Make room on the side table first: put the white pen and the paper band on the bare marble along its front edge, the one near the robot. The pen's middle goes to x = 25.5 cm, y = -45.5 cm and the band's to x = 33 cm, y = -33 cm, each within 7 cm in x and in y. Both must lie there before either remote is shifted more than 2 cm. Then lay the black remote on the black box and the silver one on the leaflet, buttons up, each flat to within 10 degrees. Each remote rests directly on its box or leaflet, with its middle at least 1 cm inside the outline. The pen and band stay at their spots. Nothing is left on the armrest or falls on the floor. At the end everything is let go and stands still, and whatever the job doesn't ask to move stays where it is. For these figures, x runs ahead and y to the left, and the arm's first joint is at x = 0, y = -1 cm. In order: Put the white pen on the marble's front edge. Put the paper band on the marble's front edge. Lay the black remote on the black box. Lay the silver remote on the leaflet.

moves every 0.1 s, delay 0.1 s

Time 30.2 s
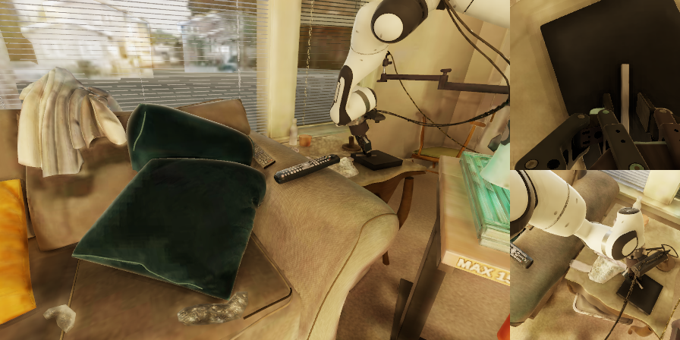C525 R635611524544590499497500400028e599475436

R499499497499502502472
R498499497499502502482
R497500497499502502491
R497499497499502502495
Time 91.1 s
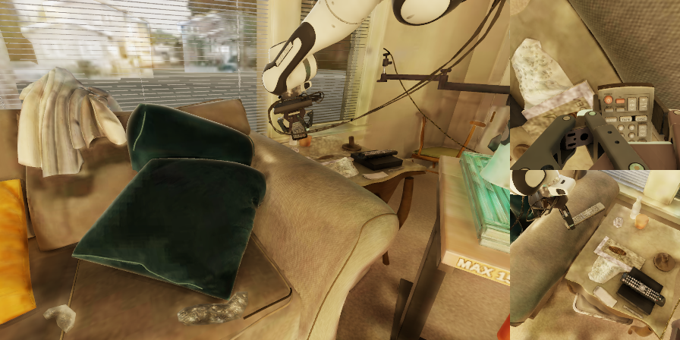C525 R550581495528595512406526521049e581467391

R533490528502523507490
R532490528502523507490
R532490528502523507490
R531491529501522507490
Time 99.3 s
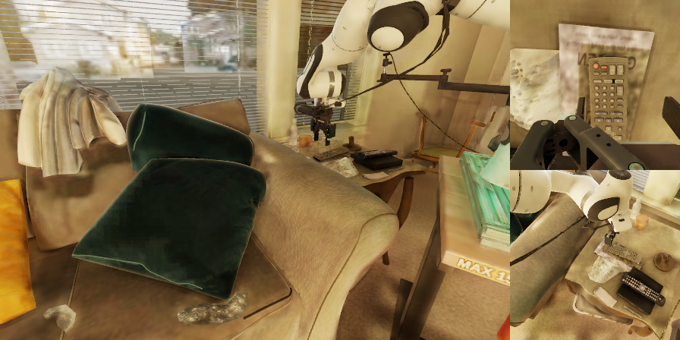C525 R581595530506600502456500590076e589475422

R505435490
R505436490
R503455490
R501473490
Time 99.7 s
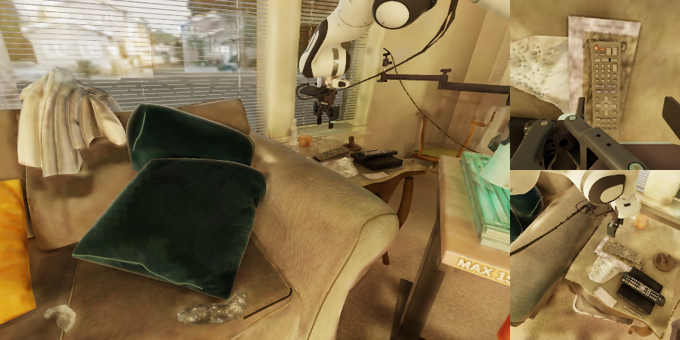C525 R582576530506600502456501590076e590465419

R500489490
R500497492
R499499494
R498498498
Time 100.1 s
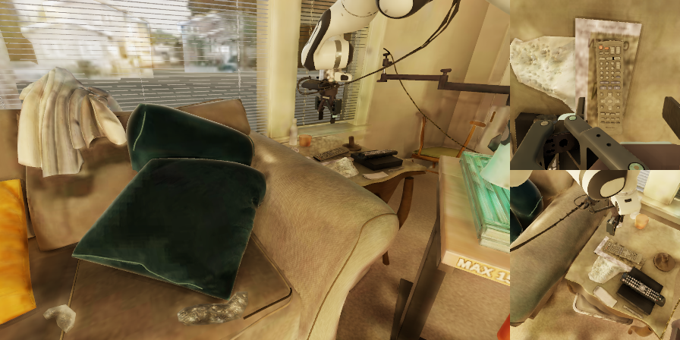C525 R583574527505600501457502590076e590461417

R498497501
R499497503
R500498503
R500499503
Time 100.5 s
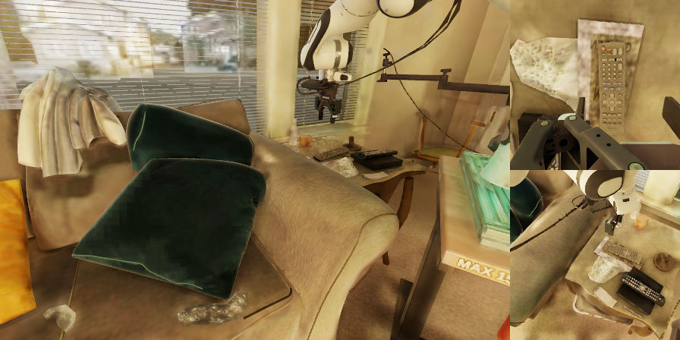C525 R582573527506600501457501590076e590461416

R499500502
R499501502
R499501502
R499501502
R499501502
R499501501
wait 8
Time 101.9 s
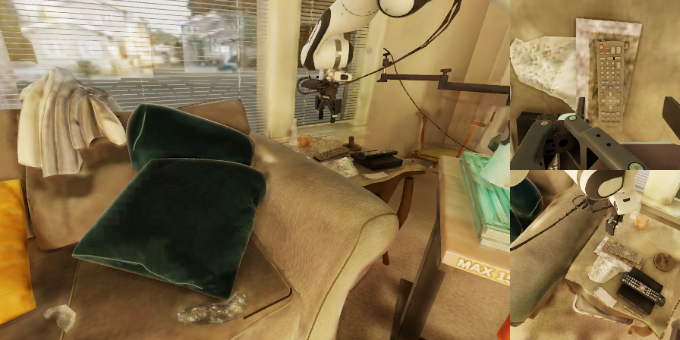C525 R582573527506600502457501590076e590461416

hold
hold
hold
hold
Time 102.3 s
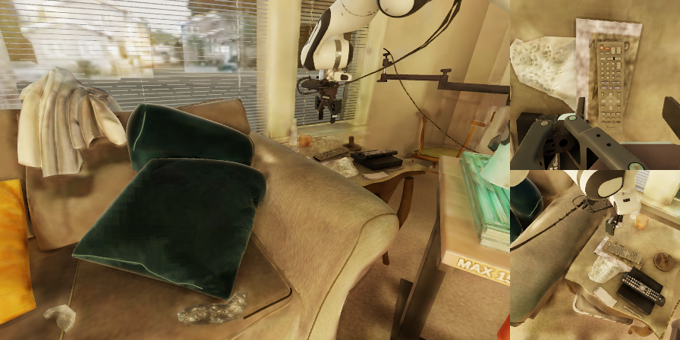C525 R582573527506600502457501590076e590461416

hold
hold
hold
hold
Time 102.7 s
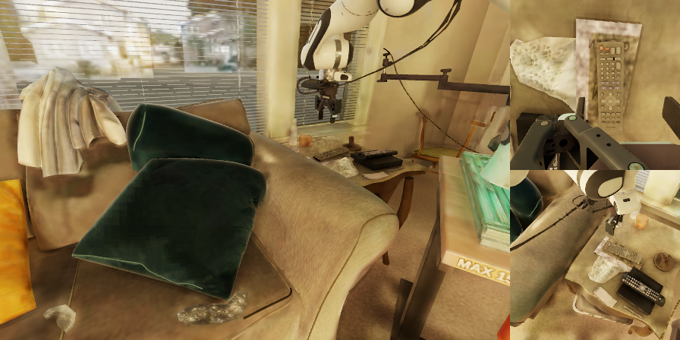C525 R582573527505600502457501590076e590461416

hold
hold
hold
hold
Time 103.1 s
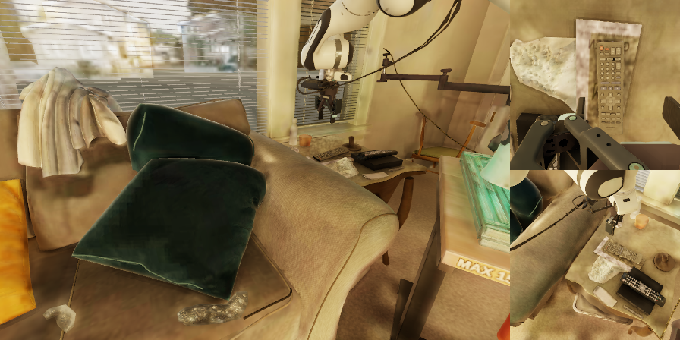C525 R582573527505600502457501590076e590461416

done
